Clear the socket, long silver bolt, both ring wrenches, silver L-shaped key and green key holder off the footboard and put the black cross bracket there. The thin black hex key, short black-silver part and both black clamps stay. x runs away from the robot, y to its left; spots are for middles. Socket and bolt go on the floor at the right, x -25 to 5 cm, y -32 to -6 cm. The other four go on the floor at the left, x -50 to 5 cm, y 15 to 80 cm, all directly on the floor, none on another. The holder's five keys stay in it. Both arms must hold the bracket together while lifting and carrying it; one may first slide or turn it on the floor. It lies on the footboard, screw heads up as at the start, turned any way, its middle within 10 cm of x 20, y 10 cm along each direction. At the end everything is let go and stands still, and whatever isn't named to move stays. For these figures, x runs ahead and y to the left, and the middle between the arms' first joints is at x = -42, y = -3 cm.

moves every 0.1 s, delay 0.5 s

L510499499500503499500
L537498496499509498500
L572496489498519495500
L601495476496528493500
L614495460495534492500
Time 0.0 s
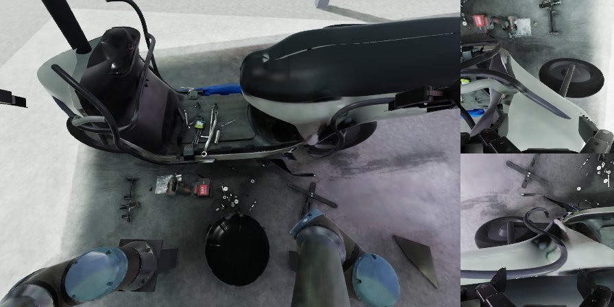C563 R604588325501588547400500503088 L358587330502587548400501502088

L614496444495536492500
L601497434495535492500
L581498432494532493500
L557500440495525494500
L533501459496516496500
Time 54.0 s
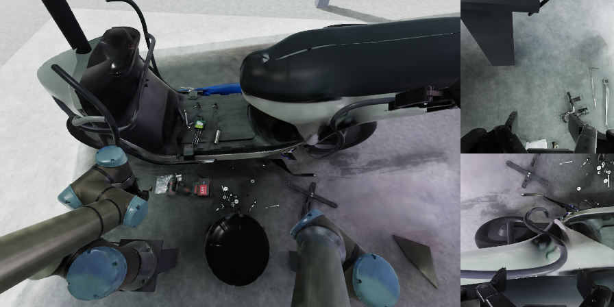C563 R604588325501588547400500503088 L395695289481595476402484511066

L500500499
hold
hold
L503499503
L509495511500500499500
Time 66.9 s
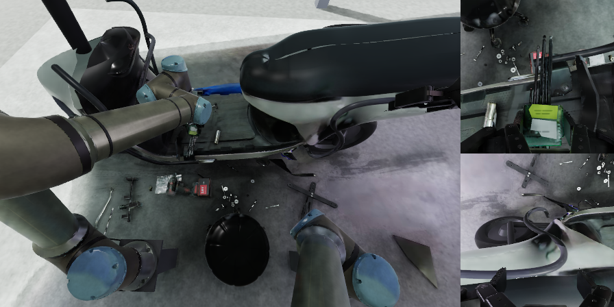C563 R604588325501588547400500503088 L455674365504599486401505513051

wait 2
L501502495
L501507479499503499490
L501515456498507498490
L500522433496511497490
L497528416496514497490
L490531404495515497490
L482533396495516497490
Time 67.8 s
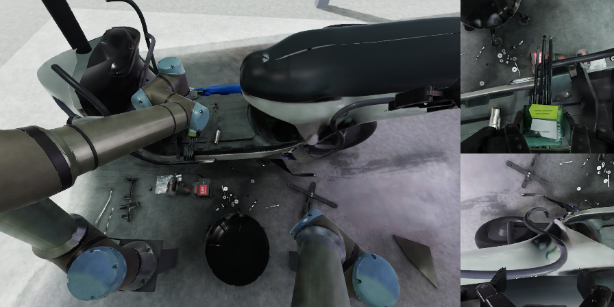C563 R604588325501588547400500503088 L455673361504599488401505513051

L474533395494516497490
L468532398494516496490
L464528408494515496490
L465524423495513497490
L470518441497510498490
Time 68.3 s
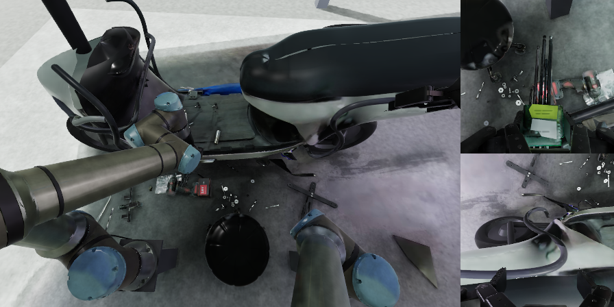C563 R604588325501588547400500503088 L453684327505598481405511531051

L480511463498506499490
L491504484
L498501496
hold
hold
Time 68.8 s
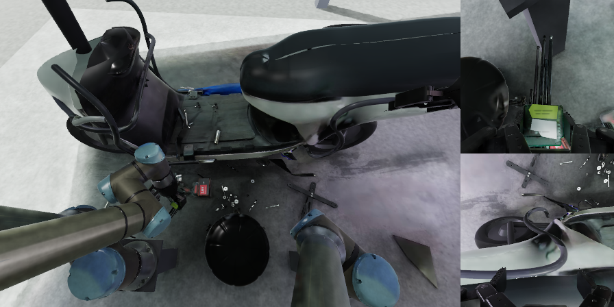C563 R604588325501588547400500503088 L438697285504596472416519550051

hold
L501501500
L503504504
L505509509500500501490
L508515515501500502490
L509522518501499503490
L510528521501499503490
L510535522501499504490
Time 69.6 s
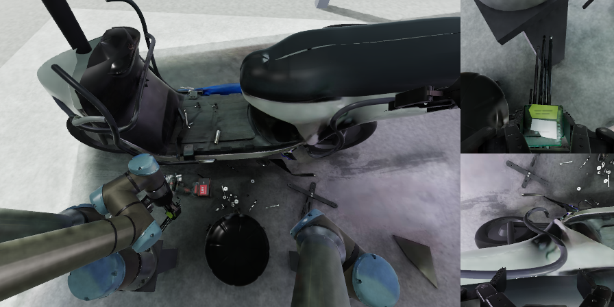C563 R604588325501588547400500503088 L435699279504595470418520553051

L509542523501500504490
L507550522501499504490
L504556520501499504490
L499561517501499505490
L495564513501500505490
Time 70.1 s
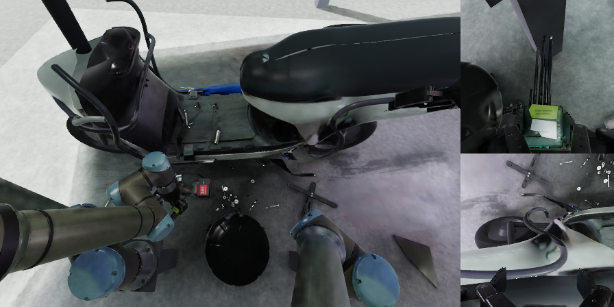C563 R604588325501588547400500503088 L439709286501596471417516553051

L491566508501500505490
L486566502501499505490
L483565498501499504490
L480561495501499504490
L479554492501500503490
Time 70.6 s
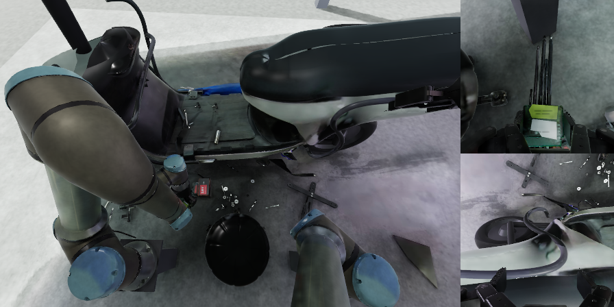C563 R604588325501588547400500503088 L441733295494596473415510552051

L479546490501500504490
L481538490
L486528492
L491517495
L496507498
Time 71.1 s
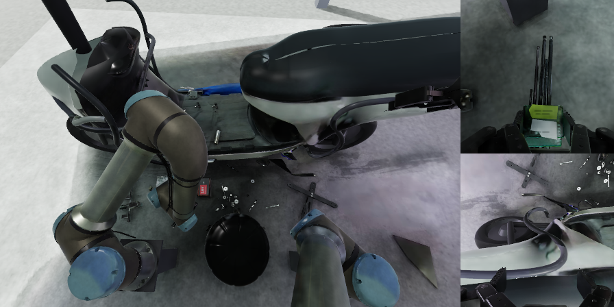C563 R604588325501588547400500503088 L434762295488596474415503552051

L498502500
hold
hold
hold
L499505500
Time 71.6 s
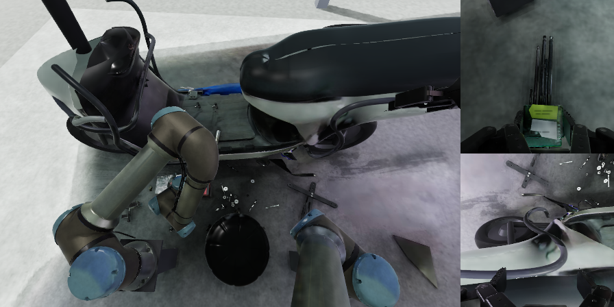C563 R604588325501588547400500503088 L427776291485596475415501552051

L498510498
L498512497
L498510497
L500507498
L500505499
L500503500500500501514
L500501500500500501513
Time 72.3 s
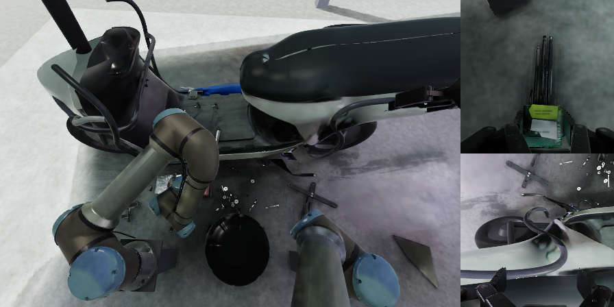C563 R604588325501588547400500503088 L427778291485596475415501552051

L500500500500500501513
L501500500500500500508
hold
hold
hold
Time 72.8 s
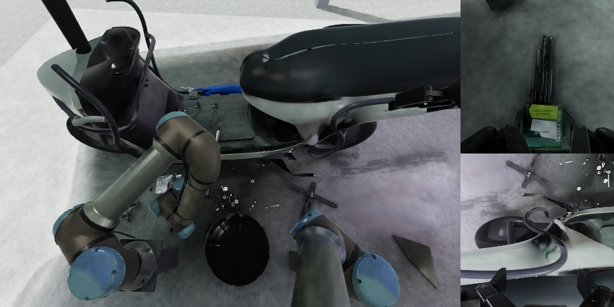C563 R604588325501588547400500503088 L426781290485596475414500552053

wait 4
L500485501
L501471501
L506452507501498499500
L511446513501497499500
L515441519502496498471
L515442520502497499471
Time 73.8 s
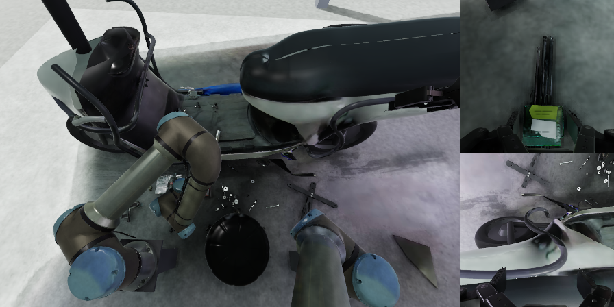C563 R604588325501588547400500503088 L426780290485596475414500552064

L515442520502496498472
L515441521501496499488
L515441521501496498500
L515441521502497499500
L516442521502497498500
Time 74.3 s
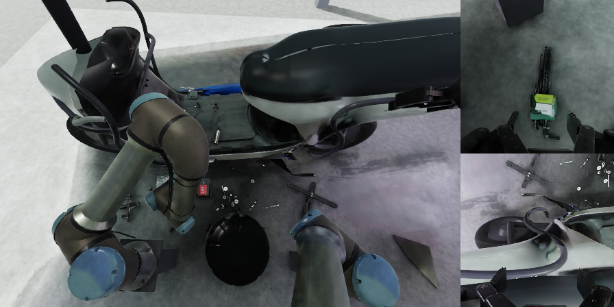C563 R604588325501588547400500503088 L431759295487596476413500549055

L516442522502496498500
L516442522501496498500
L515442521502496499500
L515442521502497499500
L515442522502497498500
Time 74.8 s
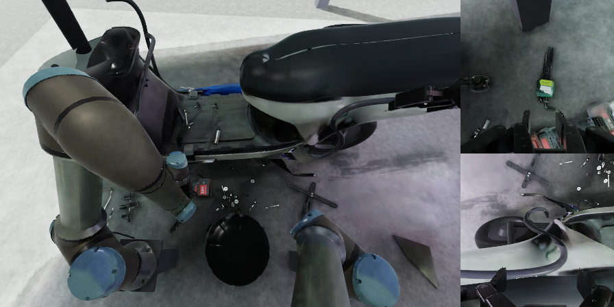C563 R604588325501588547400500503088 L438732304490597477410501544035

L516442522501497498500
L516442522501496498500
L513451519501496499500
L511459516501497499500
L506478508
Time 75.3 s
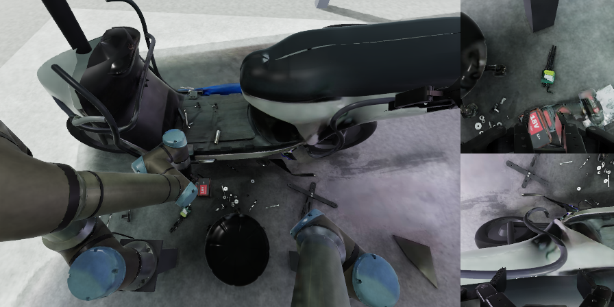C563 R604588325501588547400500503088 L444708313493598479408502540035

L502490504
hold
hold
hold
hold
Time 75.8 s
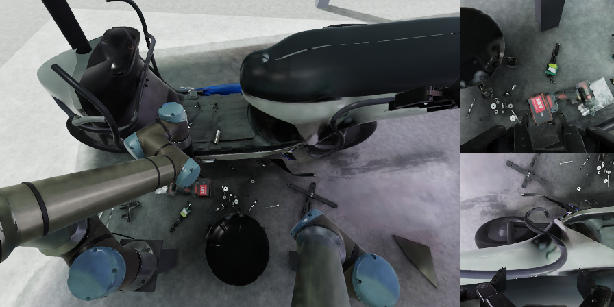C563 R604588325501588547400500503088 L451683323497598480406504535035

L506499510501499500500
L524498538505497500500
L545497573509494499500
L560500598512492499500
L563503603512491498500
L554507591511491499500
L536506562507494499500
L516504528503497500500
